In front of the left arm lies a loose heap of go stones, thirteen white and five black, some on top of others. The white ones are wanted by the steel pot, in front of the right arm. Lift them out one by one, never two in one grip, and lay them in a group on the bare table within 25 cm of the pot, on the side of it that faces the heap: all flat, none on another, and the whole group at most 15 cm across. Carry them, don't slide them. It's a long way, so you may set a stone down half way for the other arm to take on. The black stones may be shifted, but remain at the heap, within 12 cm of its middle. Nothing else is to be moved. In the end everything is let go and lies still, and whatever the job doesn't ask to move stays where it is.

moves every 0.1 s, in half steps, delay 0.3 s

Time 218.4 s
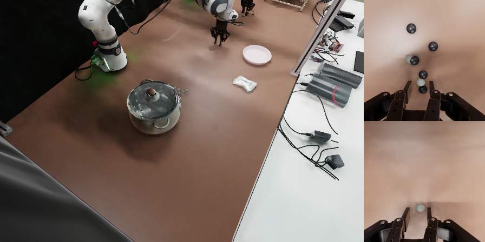C557 R562711547498600498584500446034e469589498 L624711644501600499550499413036e565557689

R511504505 L504508496
R510504507 L504506496
R508504506 L504506496
R508504506 L504506496
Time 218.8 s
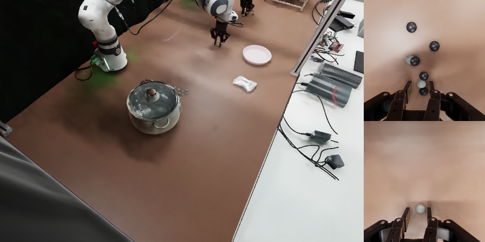C557 R562713547498600498584501446034e470590498 L624713644501600500550499413036e566558689

R505504503 L504506496
R504502502 L506504496
L504502497
L504502497
hold
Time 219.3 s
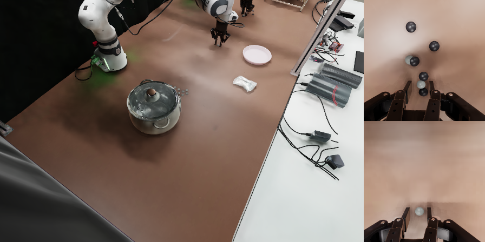C557 R563713548500600499584500445034e470590499 L624714644501600500550499413036e566558688

hold
hold
hold
hold
